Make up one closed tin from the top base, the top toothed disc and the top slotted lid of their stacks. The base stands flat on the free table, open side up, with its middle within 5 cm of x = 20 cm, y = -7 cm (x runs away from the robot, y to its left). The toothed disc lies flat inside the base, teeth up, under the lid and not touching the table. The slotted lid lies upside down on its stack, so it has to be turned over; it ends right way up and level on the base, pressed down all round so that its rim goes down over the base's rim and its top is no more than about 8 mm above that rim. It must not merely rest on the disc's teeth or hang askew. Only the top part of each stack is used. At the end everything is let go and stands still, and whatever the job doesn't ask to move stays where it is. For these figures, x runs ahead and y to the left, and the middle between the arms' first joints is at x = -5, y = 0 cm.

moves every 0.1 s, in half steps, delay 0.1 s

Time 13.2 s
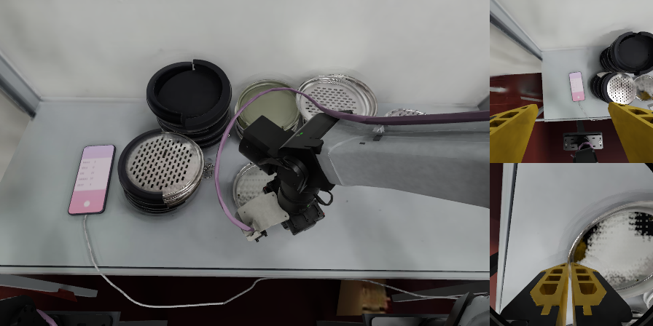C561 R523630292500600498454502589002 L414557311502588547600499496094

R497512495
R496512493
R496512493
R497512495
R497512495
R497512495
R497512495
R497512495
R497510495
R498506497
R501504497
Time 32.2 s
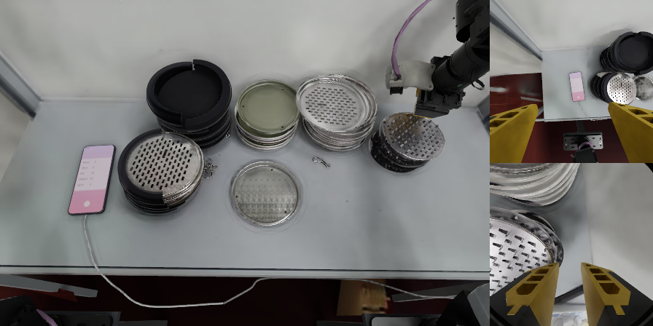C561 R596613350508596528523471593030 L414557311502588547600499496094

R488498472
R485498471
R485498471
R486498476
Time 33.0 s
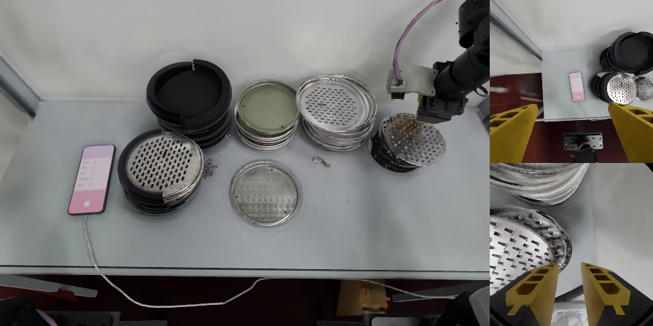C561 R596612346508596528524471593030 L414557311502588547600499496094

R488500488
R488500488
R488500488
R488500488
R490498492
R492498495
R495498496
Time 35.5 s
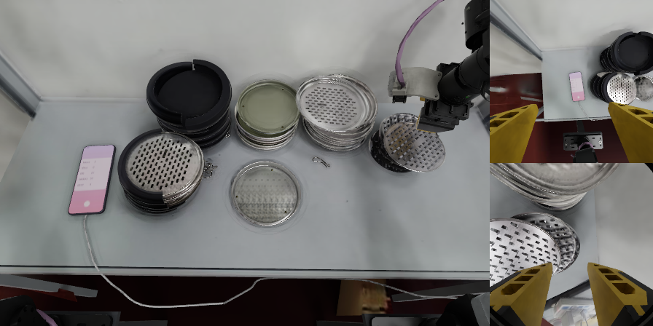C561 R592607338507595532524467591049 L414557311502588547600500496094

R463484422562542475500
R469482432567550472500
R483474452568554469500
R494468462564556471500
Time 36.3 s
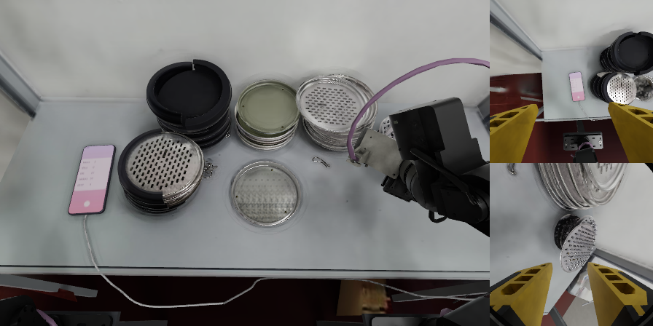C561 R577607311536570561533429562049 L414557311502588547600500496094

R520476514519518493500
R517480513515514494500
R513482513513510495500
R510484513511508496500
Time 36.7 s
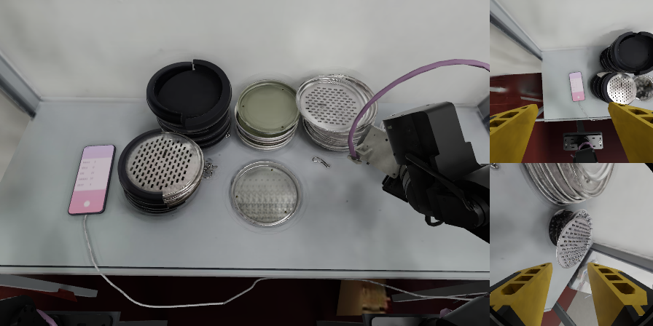C561 R578606311542567562536426556049 L414557311502588547600500496094

R509486511511506496500
R509486511510506497500
R509486511509506495500
R508484514510506497500
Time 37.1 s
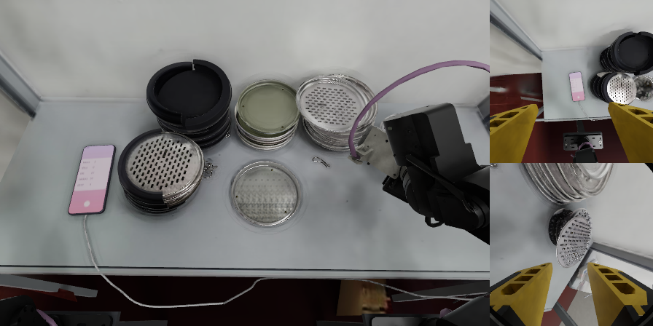C561 R578606311542566562536425556049 L414557311502588547600500496094

R508484514509506495500
R508484514509506495500
R508484514509506495500
R508484514510506497500
R508484514509506495500
R505486513510506497500
R505486513508506498500
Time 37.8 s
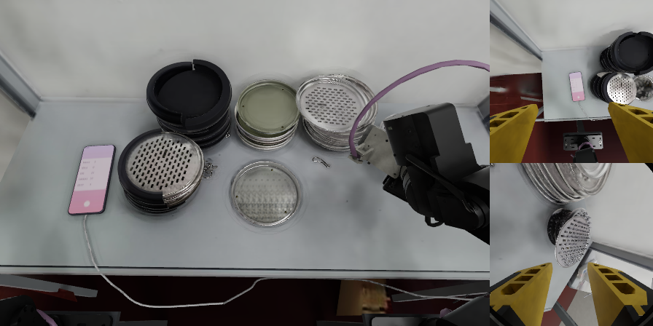C561 R578606311542566562536425555049 L414557311502588547600500496094

R505486513508504498500
R504488511507504496500
R504488511507504496500
R504488511507504496500
R504488511507504496500
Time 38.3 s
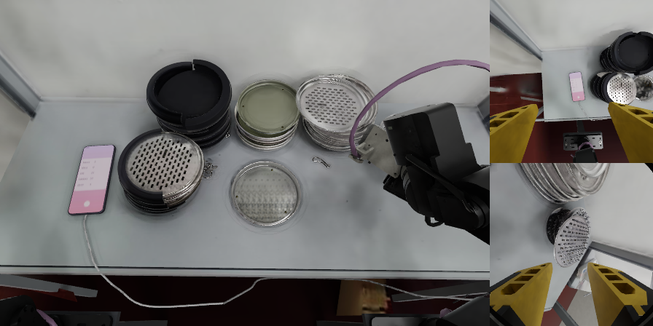C561 R579606311543565562536424554049 L414557311502588547600500496094

R504488511506504499500
R503488512506504499500
R503490512506504499500
R503490512506504499500
R503488512506504499500
R503488512506504499500
R503488512506504499500
R503488512505504497500
R503488512505504497500
R503488512506502499500
R502488511506502499500
R502488511506502499500
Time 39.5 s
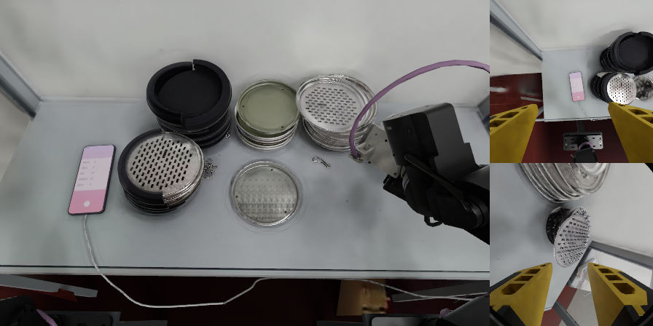C561 R579606311544565562536424554049 L414557311502588547600500496094

R502488511506502499500
R502488511506502499500
R502488511506502499500
R503488510506502499500
R503488510505502497500
R502490508
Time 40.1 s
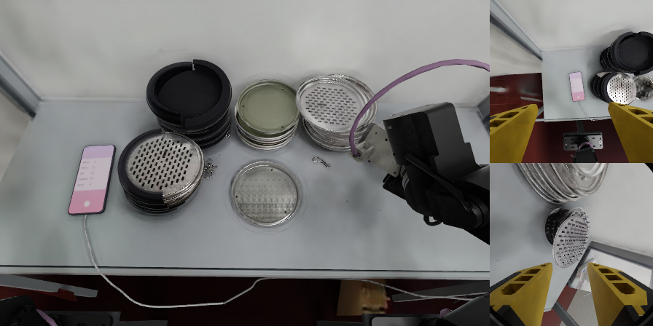C561 R579605312544565563536424554049 L414557311502588547600500496094

R502490508
R501492506
R501492506
R505512509515502491500
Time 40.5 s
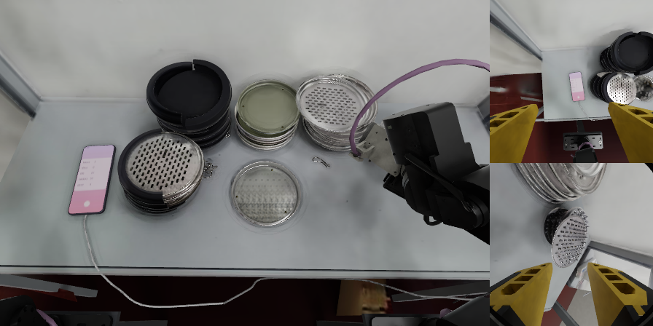C561 R579605312544564563536423553049 L414557311502588547600500496094

R506528510525502483500
R508538509525502480500
R512528516525502480500
R512506528529502485500
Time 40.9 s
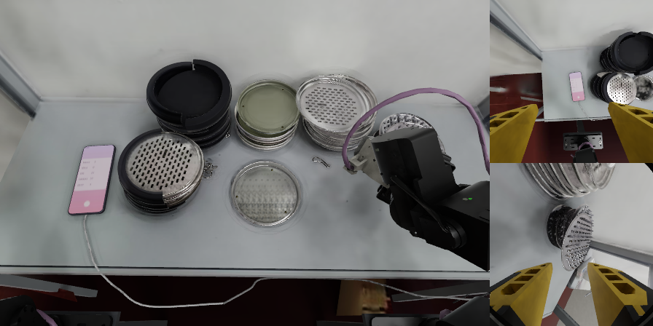C561 R580611311547558566531419549049 L414557311502588547600500496094

R511498531526502489500
R509498527523502491500
R509496523519502493500
R513496518513502495500
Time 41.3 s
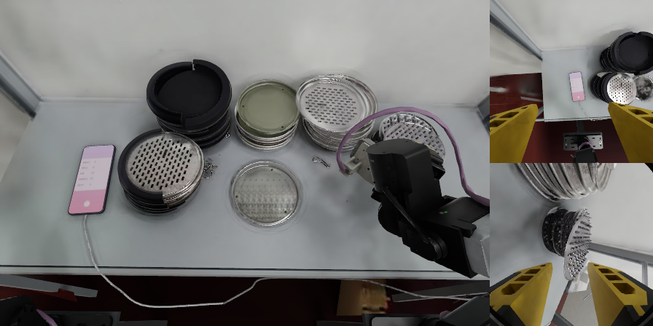C561 R580614314550548572526412541049 L414557311502588547600500496094

R516494519510502497500
R518494519507502496500
R516502516
R511504510
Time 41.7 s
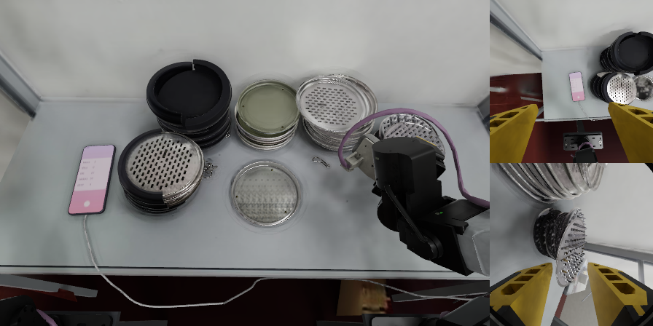C561 R582614316551544573525410536049 L414557311502588547600500496094

R505506504
R501504502
R503506501
R503508501
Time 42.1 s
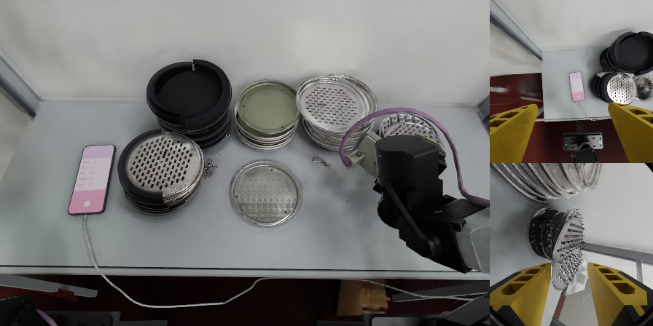C561 R583613317552543574524410535049 L414557311502588547600500496094

R503508501
R502508499
R502508499
R503510498
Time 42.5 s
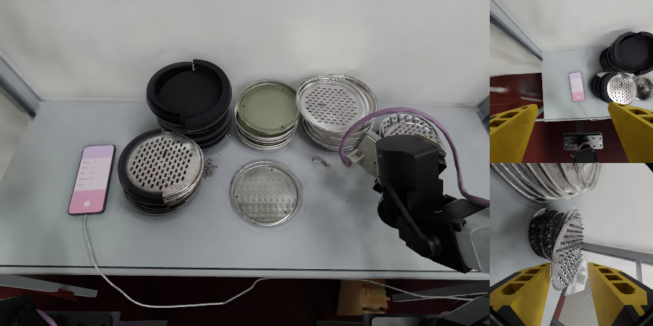C561 R583613318552543574524410535049 L414557311502588547600500496094

R503510498
R503508498
R502508499
R502508499
R502508499497500502460
R502508499498500501460
R502508499498500501469
R502514496494498501483
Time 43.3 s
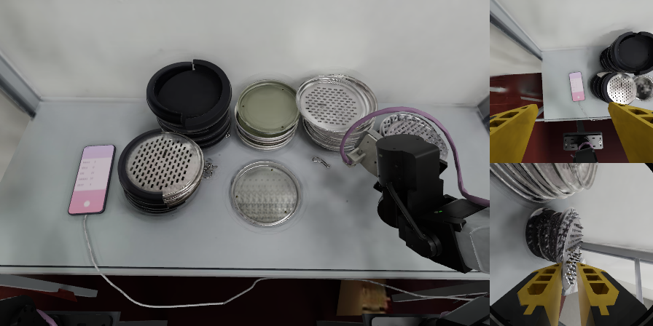C561 R583612318553541574525409533016 L414557311502588547600500496094

R501520495491498501484
R500522493488496500485
R500524493488496500485
R500508493487496501490
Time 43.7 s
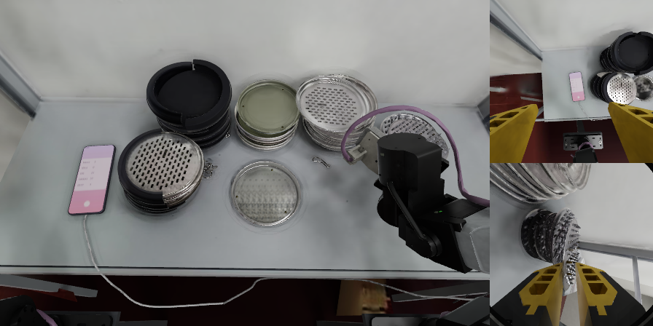C561 R583611318554539575525408530015 L414557311502588547600500496094

R500490493487496501490
R504468495487496501490
R508458498484496500487
R509458495482496497489
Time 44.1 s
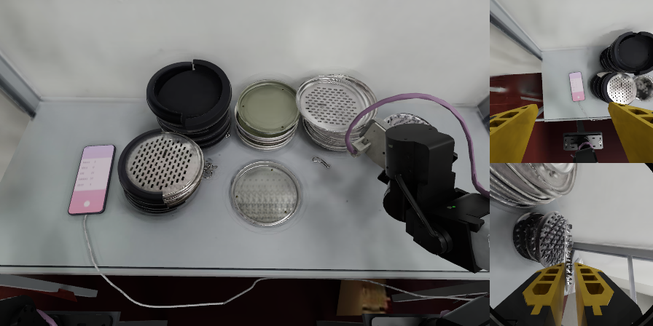C561 R583605319552539576526408530011 L414557311502588547600500496094

R507442500486496497490
R504450500492496498490
R503464498492498498490
R505484497492498498490
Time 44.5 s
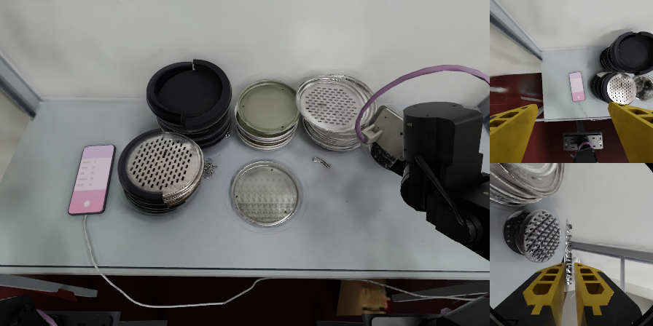C561 R584597319552542575526409533010 L414557311502588547600500496094

R503494498492498498490
R503494501
R500490504
R500486507
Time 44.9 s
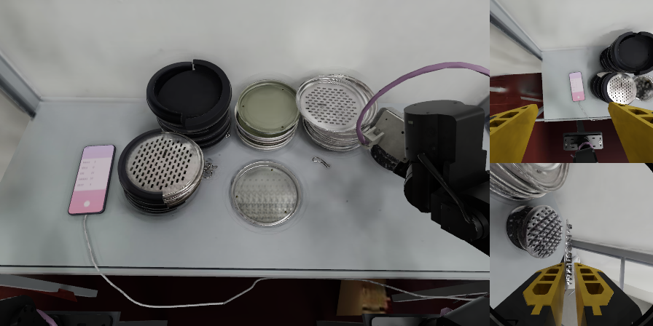C561 R584597318552544573524410537010 L414557311502588547600500496094

R501484509
R501484509
R501486509
R501486509
R501486509
R501484509
R500486507
R500486507
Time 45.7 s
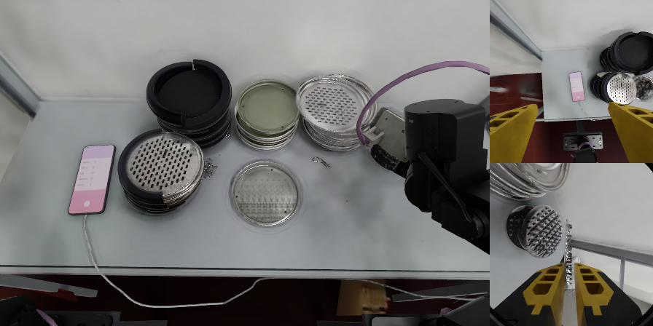C561 R584597318552544573524410537010 L414557311502588547600500496094

R500490504
R500490504
R500490504
R500490504
R500490504
R500490504
R499494503
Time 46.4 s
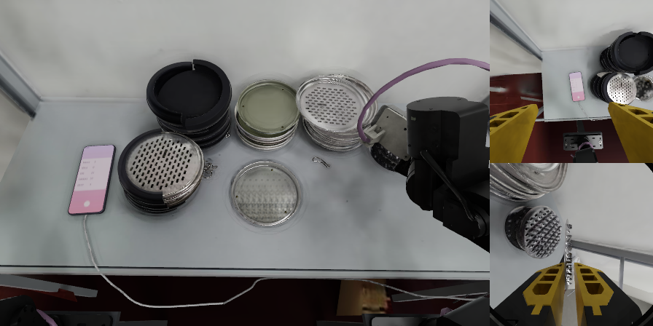C561 R584596318552544573524410537010 L414557311502588547600500496094

hold
hold
hold
R486494480500496500490
R473490458500490500490
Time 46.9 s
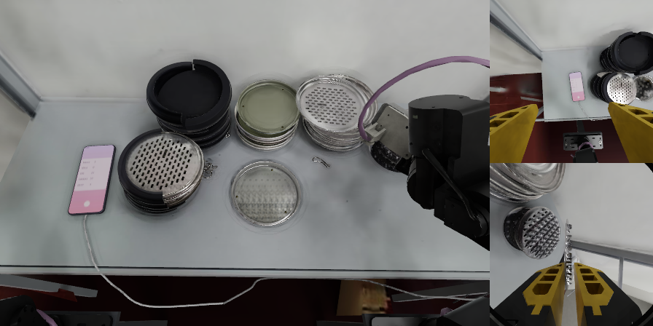C561 R584595318552544573524410537010 L414557311502588547600500496094

R448482420501482502490
R434484388497478499490
R419498376491474496490
R416510378486474492490
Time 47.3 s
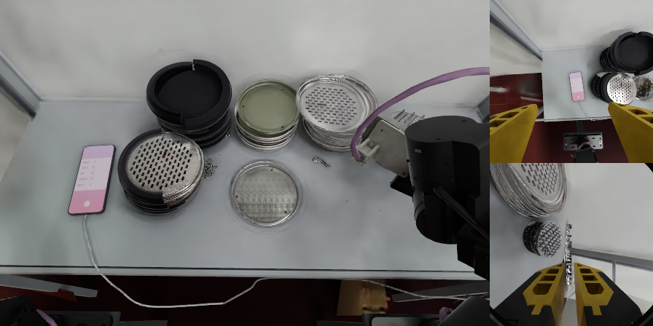C561 R572589308536543583523410536010 L414557311502588547600500496094

R404508413489472490490
R398510442494470490490
R389514478497468490490
R375510502500464496490
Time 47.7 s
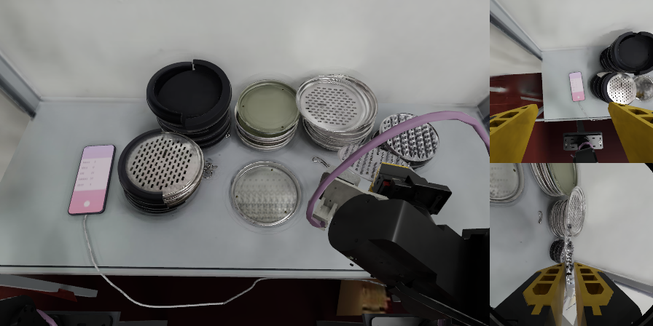C561 R551590295516549586510413548010 L414557311502588547600500496094

R359510517503458501490
R341514522500450504490
R349536520499448503490
R360552518499450503490
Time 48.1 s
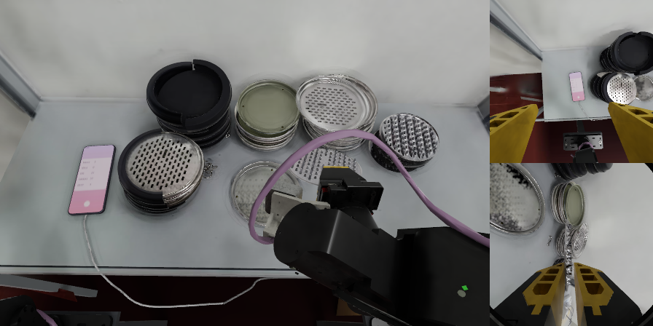C561 R534593296503550587499413550010 L414557311502588547600500496094

R396570513500458504490
R431590509499468503490
R461580505501476502490
R471560506503484505490
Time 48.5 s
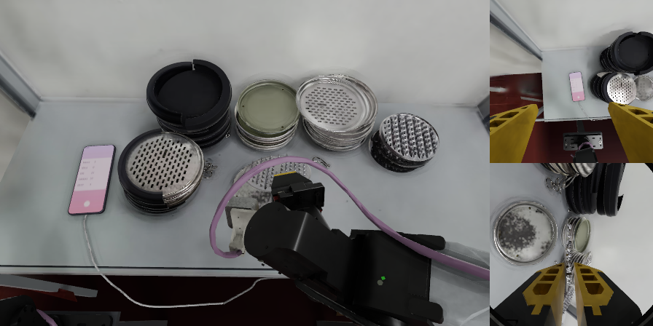C561 R518605299484552584487415551010 L414557311502588547600500496094

R480530505504490507490
R486514504503494505490
R494510501
R502514499
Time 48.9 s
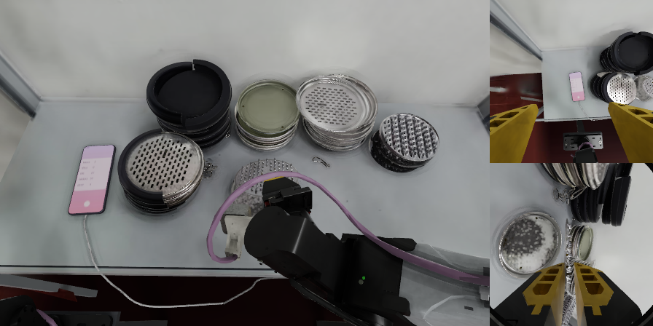C561 R514609300478550584487414548010 L414557311502588547600500496094

R505518497
R506518499
R508520498
R508520498
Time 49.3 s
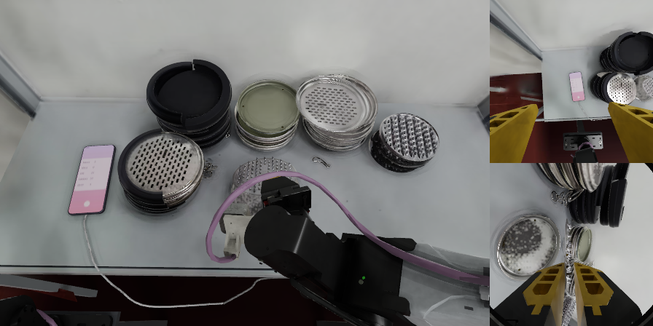C561 R514608300477550584487413548010 L414557311502588547600500496094

R508520498
R508520498
R508520498
R508518498
R505514497
R503506498
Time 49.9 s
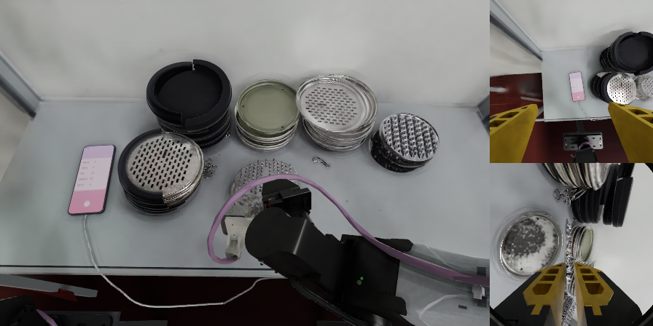C561 R514610300478550583486414548010 L414557311502588547600500496094

hold
hold
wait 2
R501514502
R501522502
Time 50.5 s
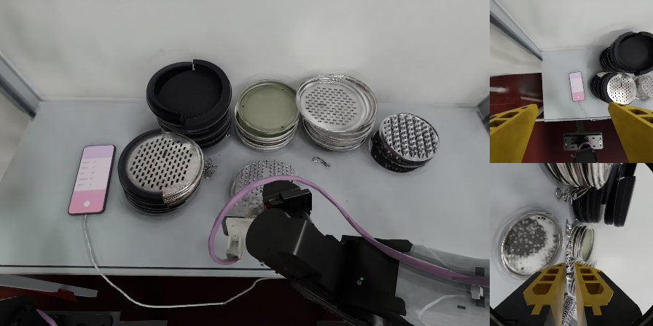C561 R515611299478551583486414549010 L414557311502588547600500496094

R500526504
R499520503
R496512505
R496510505
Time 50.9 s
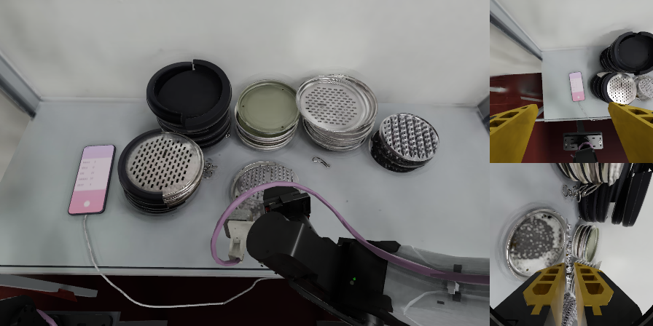C561 R515615300479551583485414549010 L414557311502588547600500496094

R496514505
R498516504
R498512504
R498504504
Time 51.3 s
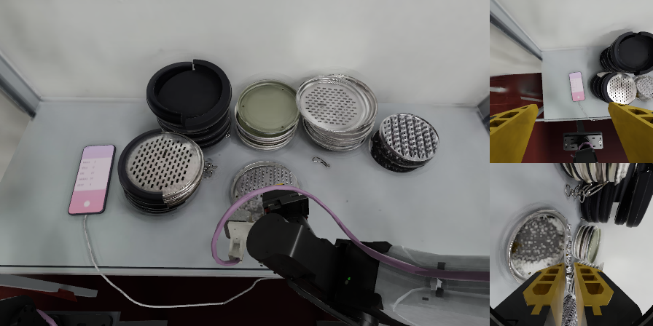C561 R515617300478551583485414549010 L414557311502588547600500496094

R497498502
hold
hold
hold
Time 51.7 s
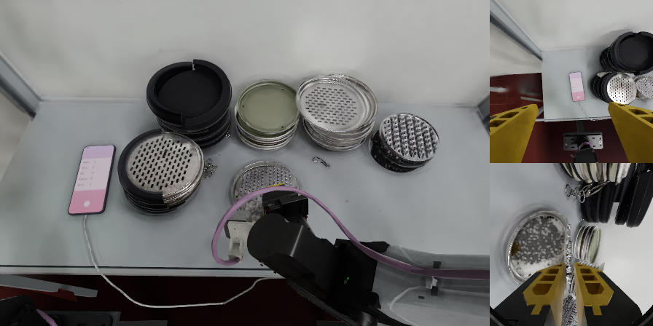C561 R515618300478551583486414549010 L414557311502588547600500496094

R501508495490500499532
R505514488479500496532
R508524482471500494525
R505524481469502495500
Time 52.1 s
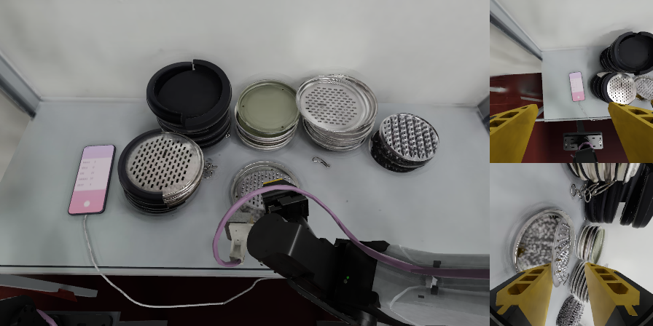C561 R515619300478554582484416551041 L414557311502588547600500496094

R505522476469502495500
R505522474469502495500
R509506464472502496500
R510490459477502497500
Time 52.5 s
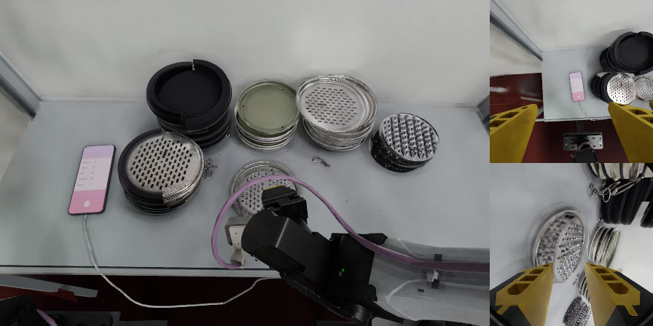C561 R516624296481567572481425564041 L414557311502588547600500496094

R510456462486502499500
R507430468491500501500
R505430476493500500500
R508444479493502497500
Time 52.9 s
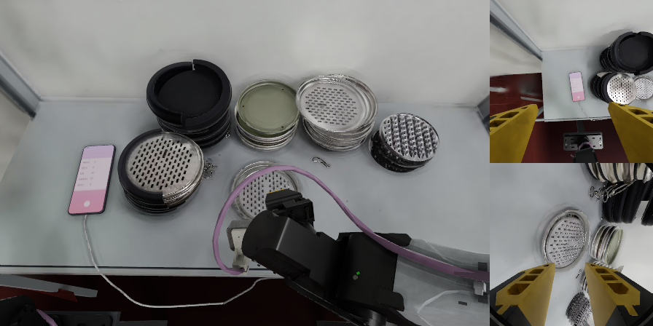C561 R517618292481570568482429568041 L414557311502588547600500496094

R512472481494502494500
R511490484496500493500
R508492490
R503488493
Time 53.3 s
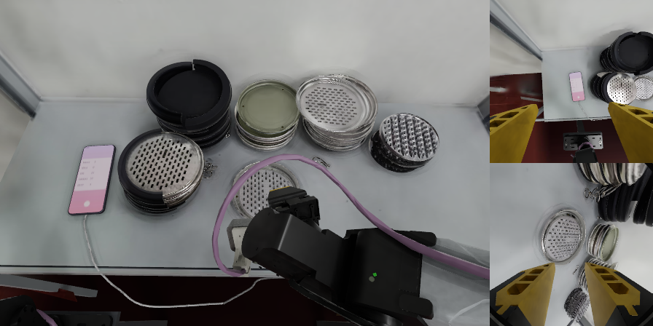C561 R518614291482572567481430569041 L414557311502588547600500496094

R501488495
R500486496
R500486496
R499486494
R499486494
R500486496
R500486496
R500486496
R500486496
R505462501498514513500
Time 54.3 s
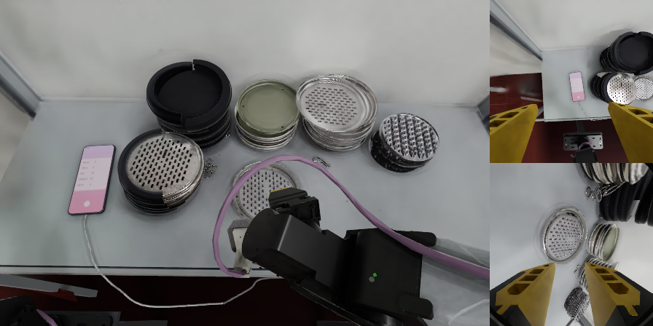C561 R519614291483572567481431570041 L414557311502588547600499496094

R510440508496530525500
R518410522495556550500
R529394534490578566500
R544406543484596579500
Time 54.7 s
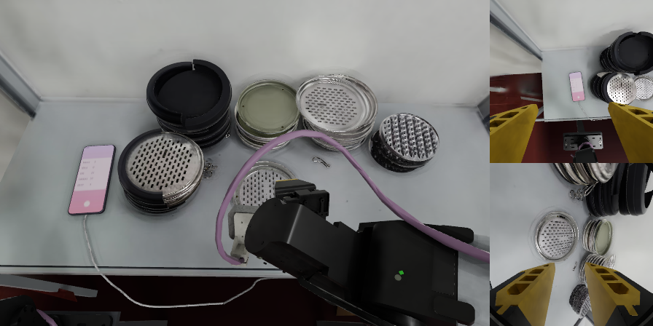C561 R518604292481570568502431572041 L414557311502588547600499496094

R553422545479608587500
R555452542474614590500
R551470539472616594500
R547480540475616599500
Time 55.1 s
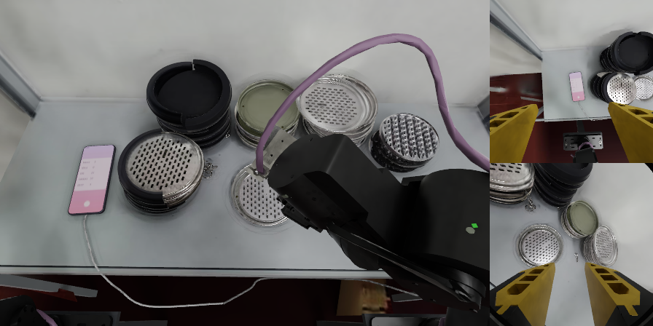C561 R525591299487569571564451559041 L414557311502588547600500496094

R542484540477616602500
R538492540485616604500
R534494542492616605500
R531502544503612607500
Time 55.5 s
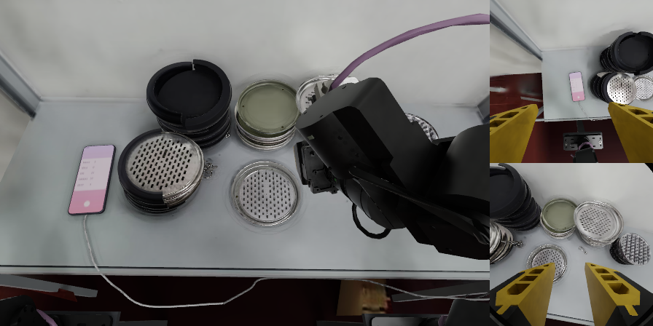C561 R531588306494571570598490519041 L414557311502588547600500496094

R529506548512612609500
R530518550522606611500
R535522551530604610500
R537516555539598609500
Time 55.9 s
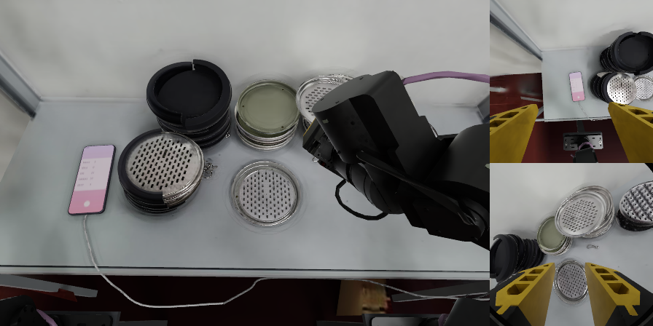C561 R536591312498567574581544462041 L414557311502588547600500496094

R535506558547594610500
R528496555548580600500
R525490550546570589500
R520486542538552568500
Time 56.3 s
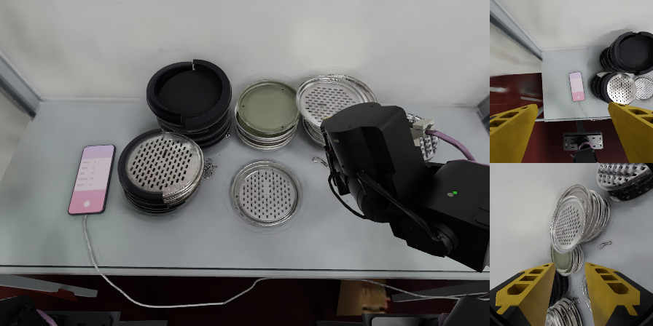C561 R541596318503555584530579447041 L414557311502588547600500496094

R518490534531540552500
R516492523520526530500
R514496515512518516500
R513500511509512507500
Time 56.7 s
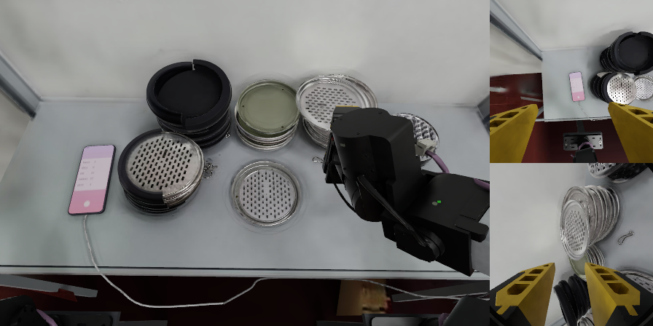C561 R542595322504545589500589455041 L414557311502588547600500496094

R515504505503510501500
R515508505501508497500
R515510502500508496500
R515510502500506496500
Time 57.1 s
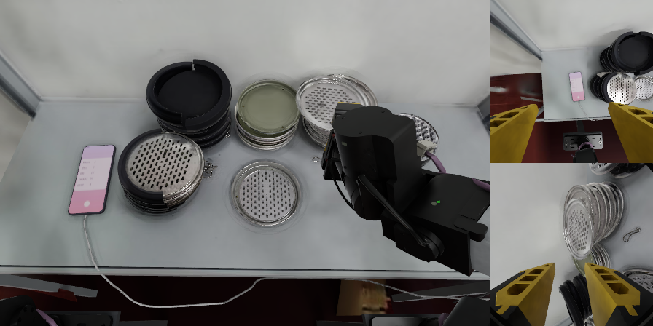C561 R542594323504543590495590457041 L414557311502588547600500496094

R515510502501506495500
R515510502500506493500
R515510502499506494500
R515510502499506494500
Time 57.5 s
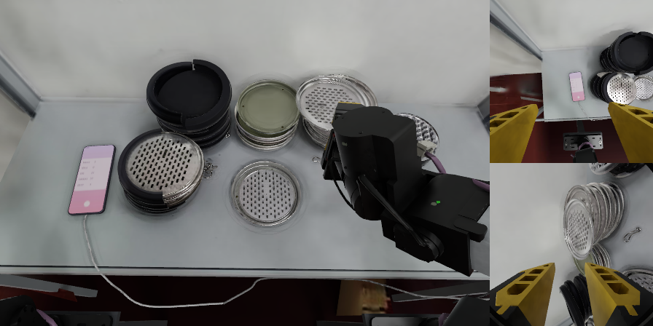C561 R542594323504543590495590458041 L414557311502588547600500496094

R515510502499506494500
R515510502499506494500
R515510502499506494500
R515510502499506494500
R513510502499504494500
R507508500
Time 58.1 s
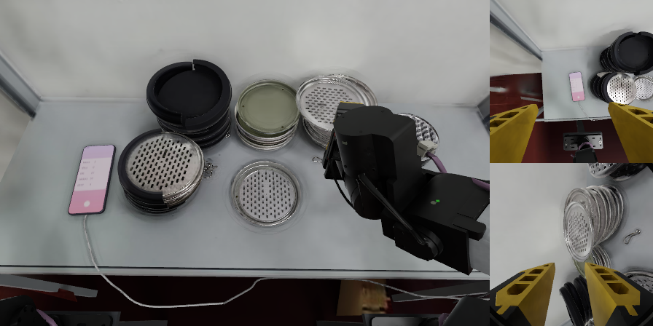C561 R543594323506543590495590458041 L414557311502588547600500496094

R504506500
R503506498
R502506499
R502506499
R502504499
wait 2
R501524509501504497500
R499546517501508497500
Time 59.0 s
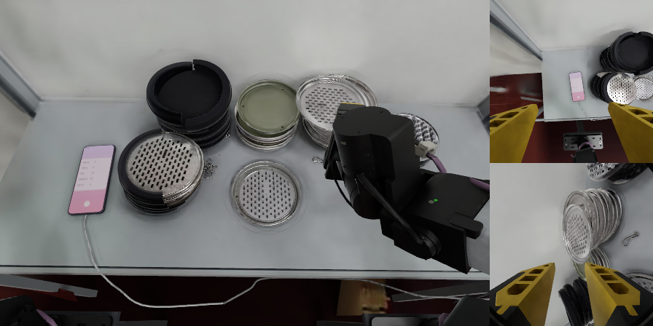C561 R543595323507543590495590457041 L414557311502588547600500496094

R499542514501508497500
R500534519503508501500
R499518526509510507500
R499522529506510506500
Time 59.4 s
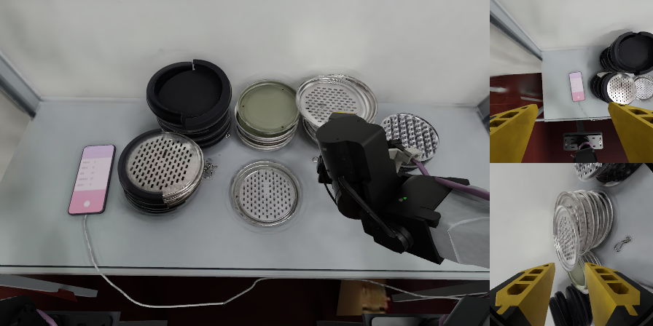C561 R543603325512545589497589455041 L414557311502588547600500496094

R498514520506506506500
R499500522506504506500
R498492524507502508500
R499498526505502504500
